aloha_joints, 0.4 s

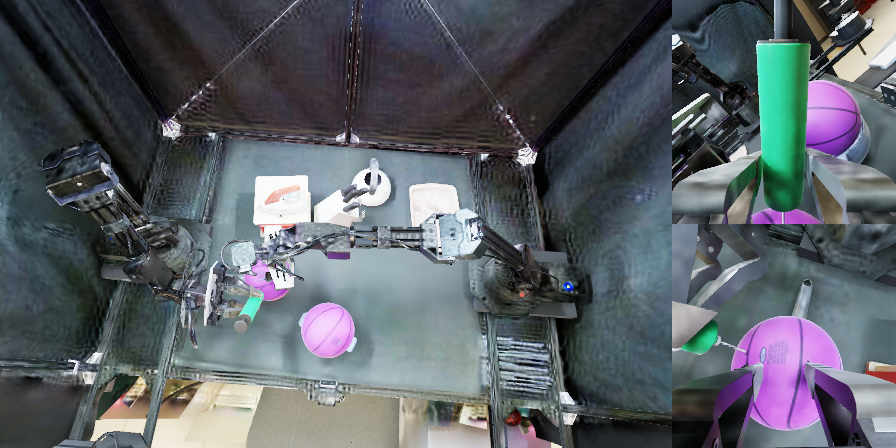R joints 3 41 -41 7 58 -16, -58 176 151, -13 49 -86, 95 30 3, 33. L joints -61 -10 73 120 70 -117, -144 184 175, -12 -99 -9, -75 15 -64, 24. Camera -296 0 1042, 39 1 -92, 8 -100 2
[-1.061, -0.169, 1.282, 2.094, 1.217, -2.050, 0.40, 0.045, 0.724, -0.714, 0.114, 1.016, -0.288, 0.54]

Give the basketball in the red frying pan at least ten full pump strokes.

[-1.057, -0.168, 1.282, 2.098, 1.217, -2.053, 0.00, 0.097, 0.524, -0.446, 0.079, 0.827, -0.375, 0.86]
